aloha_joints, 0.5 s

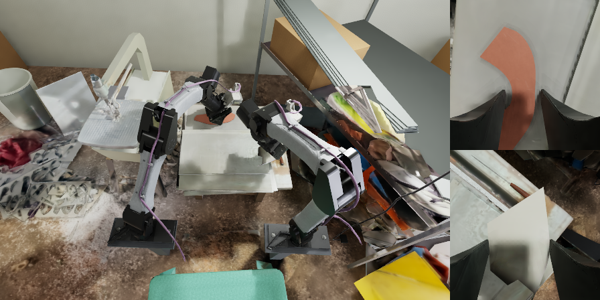R joints 35 92 77 -73 39 81, 279 -174 149, 38 -50 -78, -75 -66 6, 74. L joints -22 135 117 -49 25 48, 472 26 54, 16 -53 -83, -97 -26 -2, 43. Camera -173 2 879, 51 0 -86, 3 -100 2
[-0.382, 2.362, 2.036, -0.855, 0.442, 0.843, 0.49, 0.604, 1.601, 1.342, -1.272, 0.676, 1.415, 0.85]

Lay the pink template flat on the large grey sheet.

[-0.384, 2.394, 2.166, -0.952, 0.444, 0.842, 0.50, 0.681, 1.806, 1.438, -1.138, 0.627, 1.418, 0.38]
